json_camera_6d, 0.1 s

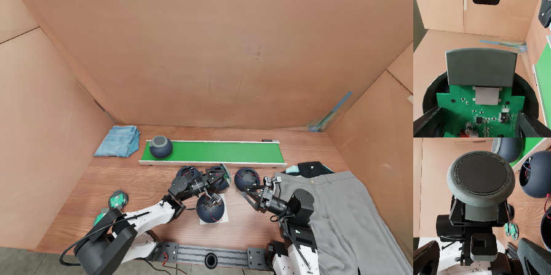R 149 208 596, -88 -31 37, 13 59 80, 66. L 67 160 650, 92 -35 18, 9 64 76, 56. Camera 850, -1 -65 -76
{"right": {"position": [0.149, 0.208, 0.596], "rotation": [0.465, -0.746, 0.477, 0.132, 0.591, 0.796], "gripper": 0.066}, "left": {"position": [0.067, 0.160, 0.650], "rotation": [0.382, 0.685, -0.621, 0.093, 0.640, 0.763], "gripper": 0.056}}

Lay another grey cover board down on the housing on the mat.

{"right": {"position": [0.145, 0.207, 0.603], "rotation": [0.481, -0.725, 0.492, 0.132, 0.615, 0.777], "gripper": 0.065}, "left": {"position": [0.077, 0.158, 0.650], "rotation": [0.366, 0.700, -0.614, 0.114, 0.621, 0.776], "gripper": 0.045}}
